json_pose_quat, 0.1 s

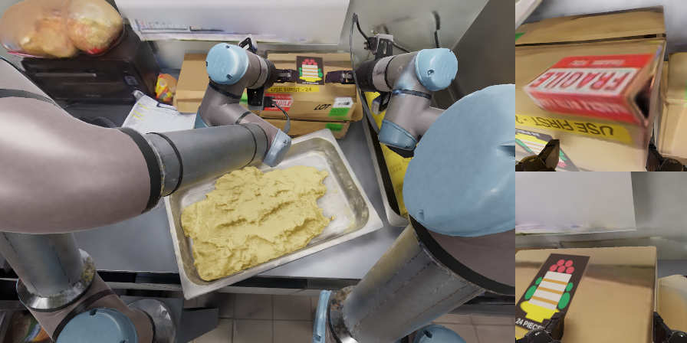R 673 -197 170, 60 37 -71, 23 -93 -28, 88. L 675 -19 171, 60 -37 -71, 25 93 -28, 86. Camera 81 2 769, 43 4 -90, 4 -100 -3
{"right": {"position": [0.673, -0.197, 0.170], "rotation": [0.176, -0.923, -0.060, -0.337], "gripper": 0.088}, "left": {"position": [0.675, -0.019, 0.171], "rotation": [0.337, 0.069, 0.922, -0.176], "gripper": 0.086}}

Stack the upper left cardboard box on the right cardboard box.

{"right": {"position": [0.673, -0.197, 0.168], "rotation": [0.179, -0.922, -0.062, -0.337]}, "left": {"position": [0.673, -0.022, 0.169], "rotation": [0.336, 0.071, 0.922, -0.179], "gripper": 0.085}}
